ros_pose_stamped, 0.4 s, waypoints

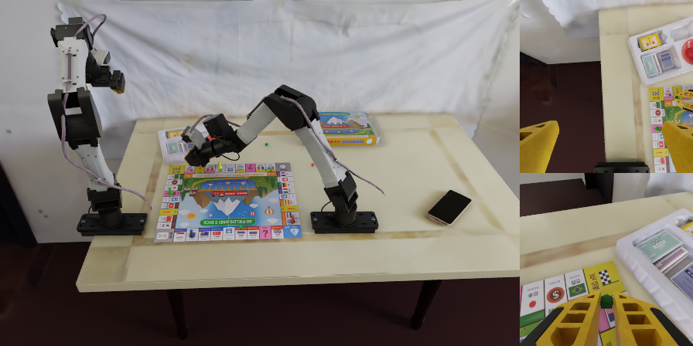R 277 153 66, 29 81 -51, 95 -30 5, 10. L 270 389 329, 48 -1 -87, -3 -100 0, 94. Camera -917 -80 923, 79 -1 -61, -1 -100 0
right_pose: {position: {x: 0.2772, y: 0.1529, z: 0.0655}, orientation: {x: -0.694, y: -0.524, z: -0.411, w: 0.272}}
right_gripper: {position: 0.0101}
left_pose: {position: {x: 0.2695, y: 0.3886, z: 0.3290}, orientation: {x: 0.968, y: -0.013, z: 0.250, w: 0.004}}
left_gripper: {position: 0.0940}

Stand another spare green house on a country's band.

right_pose: {position: {x: 0.2515, y: 0.1773, z: 0.0315}, orientation: {x: -0.668, y: -0.529, z: -0.411, w: 0.325}}
right_gripper: {position: 0.0027}
left_pose: {position: {x: 0.2696, y: 0.3886, z: 0.3291}, orientation: {x: 0.968, y: -0.013, z: 0.251, w: 0.004}}
